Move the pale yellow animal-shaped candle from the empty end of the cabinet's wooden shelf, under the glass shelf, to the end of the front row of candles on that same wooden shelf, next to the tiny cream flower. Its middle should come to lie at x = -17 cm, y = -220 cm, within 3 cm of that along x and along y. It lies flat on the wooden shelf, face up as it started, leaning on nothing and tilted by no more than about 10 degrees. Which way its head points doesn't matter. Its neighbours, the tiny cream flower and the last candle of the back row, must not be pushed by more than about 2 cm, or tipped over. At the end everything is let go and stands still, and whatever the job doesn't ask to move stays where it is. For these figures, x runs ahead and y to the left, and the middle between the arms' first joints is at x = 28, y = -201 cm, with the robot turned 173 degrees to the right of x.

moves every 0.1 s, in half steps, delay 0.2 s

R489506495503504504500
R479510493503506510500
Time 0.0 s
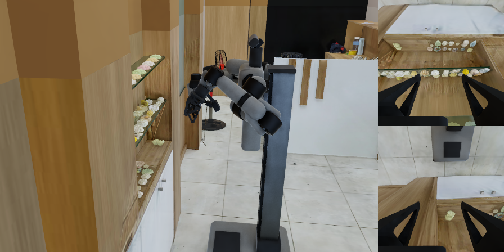C520 R504677744500600496485496401089e572620797 L497628639444582506488500401089e577622588

R457526483507514519500e492526489
R442536473507520525500e489542481
R427538463508522531500
R414536463509524537500
R422546458509526535500e487582447
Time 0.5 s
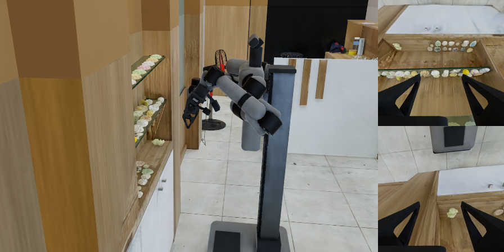C520 R498683742491600502478500402089e571626795 L497628639444582506488500401089e577622588

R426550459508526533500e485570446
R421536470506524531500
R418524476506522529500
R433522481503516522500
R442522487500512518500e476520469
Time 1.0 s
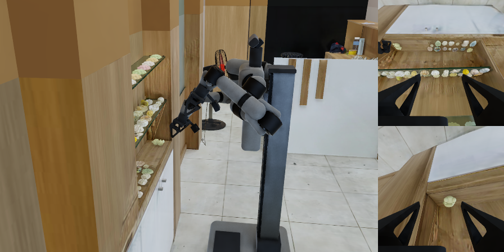C520 R476694734461590519457501410089e567647781 L497628639444582506488500401089e577622588

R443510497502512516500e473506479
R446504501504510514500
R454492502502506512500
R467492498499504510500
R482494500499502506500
